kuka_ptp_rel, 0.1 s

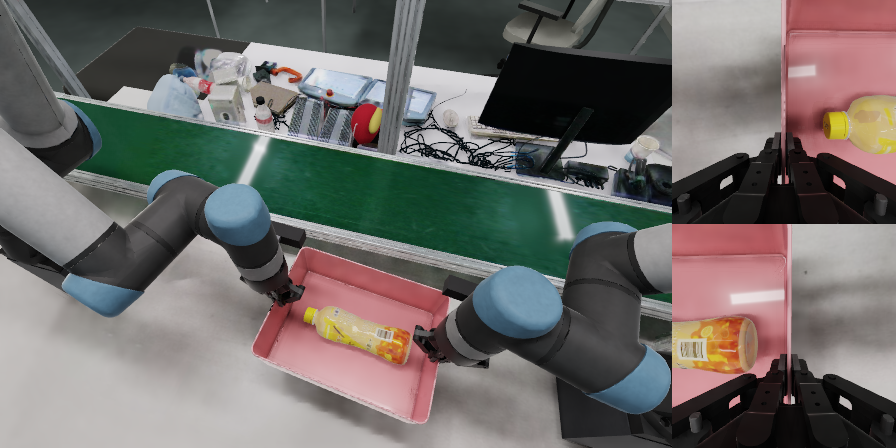R joints -106 -81 142 -155 -90 80, -31 -238 219, 1 6 -100, -10 -99 -6, 4. L joints -284 -65 117 -146 -90 -100, -3 78 216, -1 -6 -100, -9 -99 6, 3. Camera -215 -97 844, 55 15 -82, 26 -97 0

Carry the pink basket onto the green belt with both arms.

R: PTP_REL {A1 -1.45, A2 -3.62, A3 -1.40, A4 5.10, A5 0.14, A6 -2.45}
R: GRIP(0.0)
L: PTP_REL {A1 0.38, A2 -2.36, A3 -0.79, A4 2.89, A5 -0.04, A6 -0.61}
L: GRIP(0.1)
